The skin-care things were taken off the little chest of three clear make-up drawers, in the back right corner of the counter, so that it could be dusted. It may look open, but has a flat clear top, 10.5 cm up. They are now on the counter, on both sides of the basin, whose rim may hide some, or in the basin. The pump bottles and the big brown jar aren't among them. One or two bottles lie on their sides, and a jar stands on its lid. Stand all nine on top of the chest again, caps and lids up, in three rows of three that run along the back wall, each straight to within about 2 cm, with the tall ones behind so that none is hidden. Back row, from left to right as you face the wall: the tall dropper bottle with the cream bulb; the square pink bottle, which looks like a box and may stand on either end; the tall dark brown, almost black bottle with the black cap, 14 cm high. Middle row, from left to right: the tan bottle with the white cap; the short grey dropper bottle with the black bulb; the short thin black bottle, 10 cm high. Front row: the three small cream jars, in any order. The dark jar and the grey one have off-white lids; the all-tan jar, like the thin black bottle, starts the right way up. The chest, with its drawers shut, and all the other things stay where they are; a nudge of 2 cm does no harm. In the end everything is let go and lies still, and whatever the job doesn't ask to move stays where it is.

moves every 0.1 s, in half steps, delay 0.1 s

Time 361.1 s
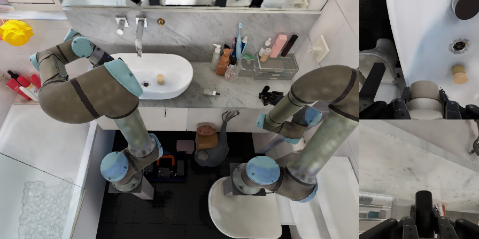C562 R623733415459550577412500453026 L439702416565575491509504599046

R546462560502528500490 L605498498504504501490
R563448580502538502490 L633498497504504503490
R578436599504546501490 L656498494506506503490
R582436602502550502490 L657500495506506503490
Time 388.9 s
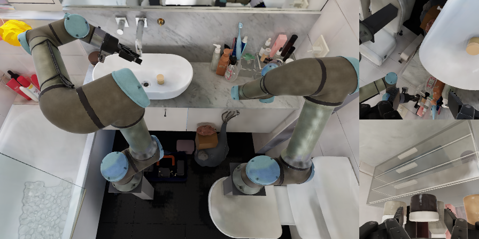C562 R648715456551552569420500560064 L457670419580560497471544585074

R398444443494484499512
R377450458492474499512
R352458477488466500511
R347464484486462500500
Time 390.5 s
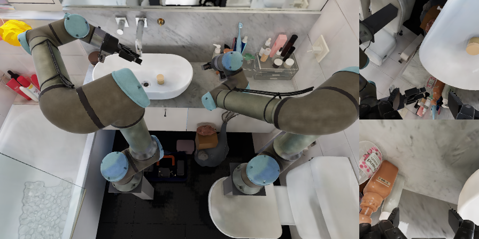C562 R539705443482577561408509462076 L457670419580560497471544585074

R341532491485454496500
R343538490485454496500
R345548490485452496500
R348552492486454498500
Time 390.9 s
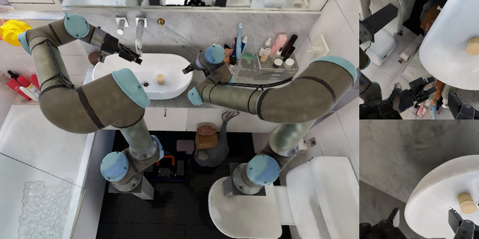C562 R510711441468583546423506436076 L457670419580560497471544585074

R354558493488456498500
R360558492488458500500
R392546494490466499500
R423534496494474499500
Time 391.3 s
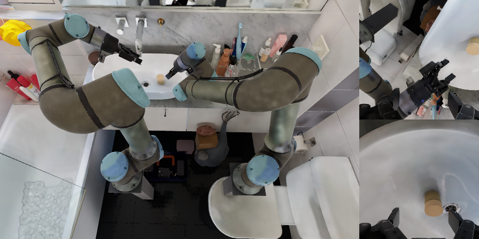C562 R485721440458586529443501418076 L457670419580560497471544585074

R464516499498488498500
R484508498
hold
hold
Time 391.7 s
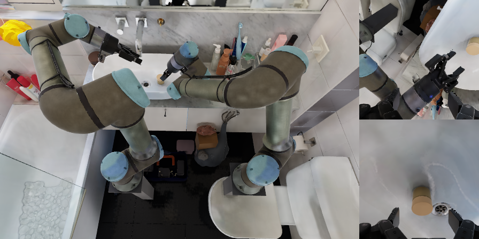C562 R480723440458587526448500415076 L457670419580560497471544585074

R491520505
R483540512
R470564520
R465572523
R468566518
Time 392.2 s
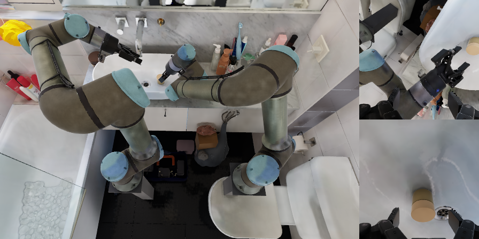C562 R476733443458587526448500415076 L457670419580560497471544585074

R476550515
R485532508
R489522508
R494512503500500500460
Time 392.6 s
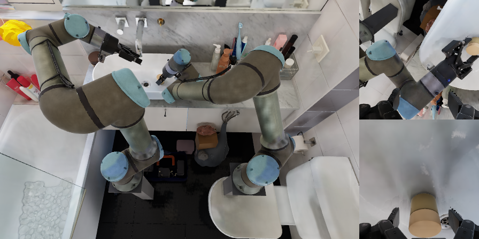C562 R472740445458587526448500415076 L457670419580560497471544585074

R496506503500500500460
R498502500500500500460
R498500500500500500460
R500490500500500500460
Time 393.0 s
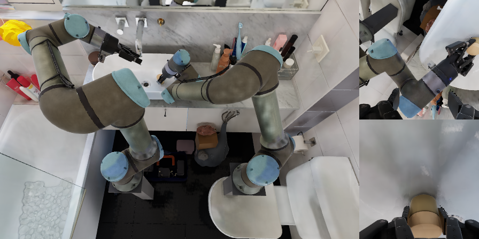C562 R472740445458587526448500415045 L457670419580560497471544585074

R500478500500500500460
R500454500500500500460
R498438500
R498454500
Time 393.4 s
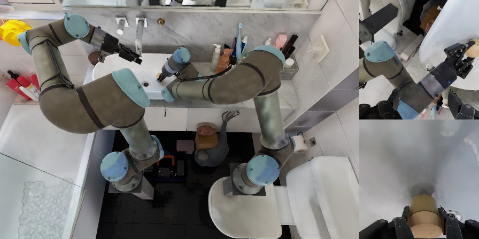C562 R472734445458587526448500415045 L457670419580560497471544585074

R500478500
hold
hold
R521482503502506500490
R541468505502510498490
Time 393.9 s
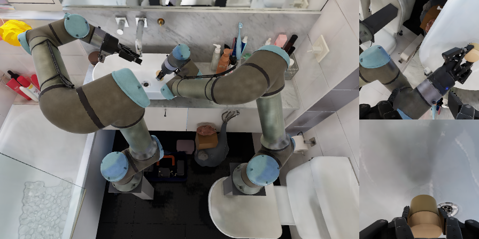C562 R472731445458587526447500415045 L457670419580560497471544585074

R580438508503520494490
R604422508505528491490
R624406510507534491490
R628408509507534493490
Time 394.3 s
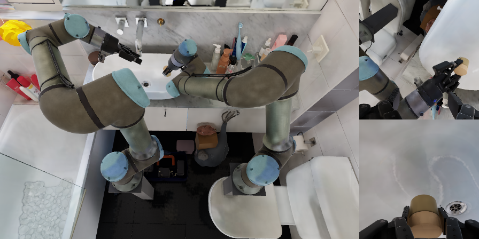C562 R489718446467588535434505425045 L457670419580560497471544585074

R635416511505536493490
R639424512505538495490
R645436513502542498490
R649444513502544502490
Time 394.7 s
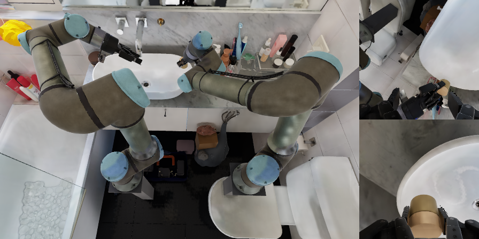C562 R514704448479587544419510442045 L457670419580560497471544585074

R653458514501546504490
R655466514501548506490
R657472514499548508490
R657474514499550508490
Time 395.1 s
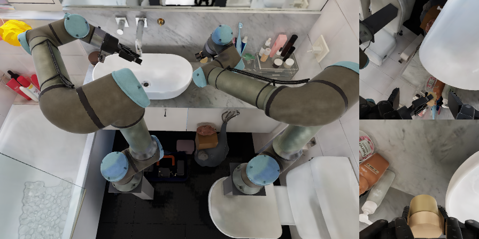C562 R543697451491587549405507469045 L457670419580560497471544585074

R659478513499548506490
R657482514499550506490
R659490513501548506490
R657498514501548506490
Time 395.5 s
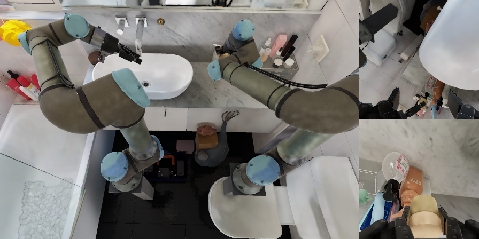C562 R571694453502587549400502501045 L457670419580560497471544585074

R659508513501548504490
R657518514499548504490
R655532512500546502490
R651542512500544502490
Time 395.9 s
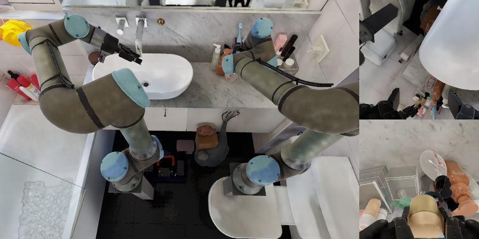C562 R600696456515587547405500530045 L457670419580560497471544585074

R647554511500544500490
R647560513500544500490
R623560512500534500490
R601558513500528500490
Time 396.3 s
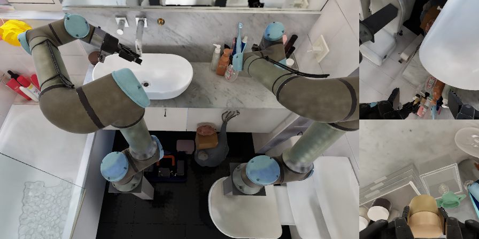C562 R627707458527587541416500554045 L457670419580560497471544585074

R554556511500514500490
R528556510500506500490
R505544505
R504536501
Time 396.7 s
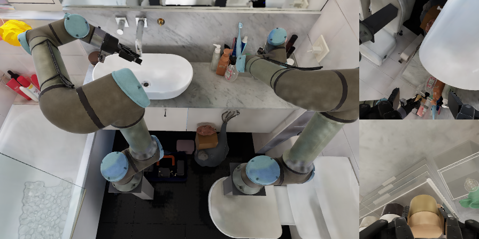C562 R633717460529587540419500559045 L457670419580560497471544585074

R502518498
R502508498
hold
hold
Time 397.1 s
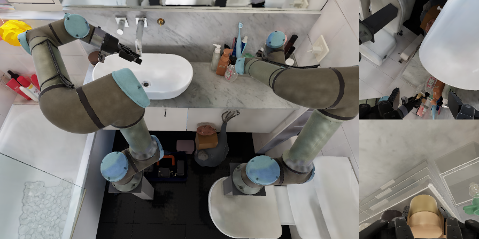C562 R633719460529587540419500559045 L457670419580560497471544585074

hold
R502500500500500500518
R500500500500500500518
R495486495500500500518
R491474489500502500512
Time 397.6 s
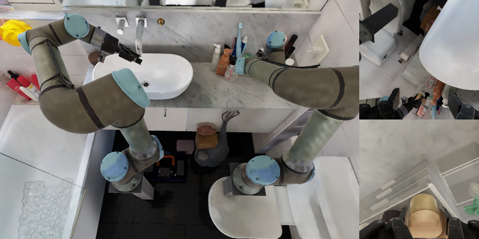C562 R634718460529587540419500559063 L457670419580560497471544585074

R482440474502500498500
R477418465
R487384461515500488500
R500372466526500482500
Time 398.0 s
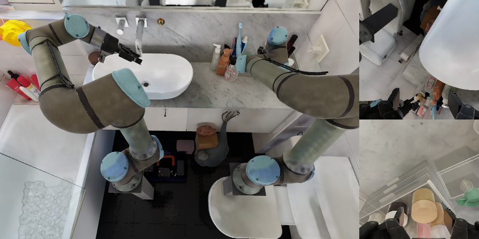C562 R631704454531585542420500560063 L457670419580560497471544585074

R515370474535500475500
R521378479535500473500
R519410487529500478500
R513436490522500483500
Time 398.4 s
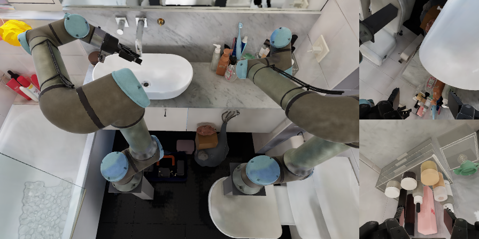C562 R634682450544568559420500560063 L457670419580560497471544585074

R506472497509500493500
R502488498
hold
hold
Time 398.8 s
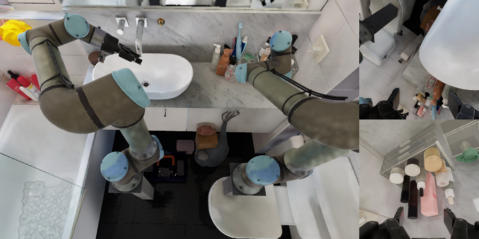C562 R635678449546564561420500560063 L457670419580560497471544585074

hold
hold
hold
hold
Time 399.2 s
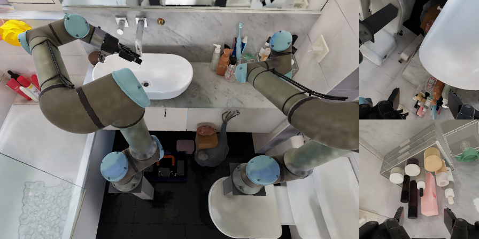C562 R635678449546564561420500560063 L457670419580560497471544585074

hold
hold
hold
hold
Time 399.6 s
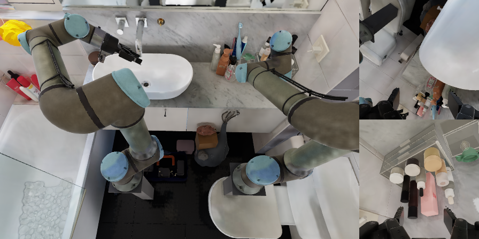C562 R635678449546564561420500560063 L457670419580560497471544585074

hold
hold
hold
hold
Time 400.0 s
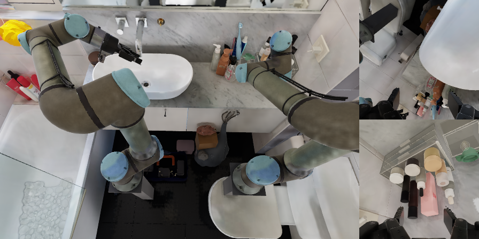C562 R635678449546564561420500560063 L457670419580560497471544585074

done
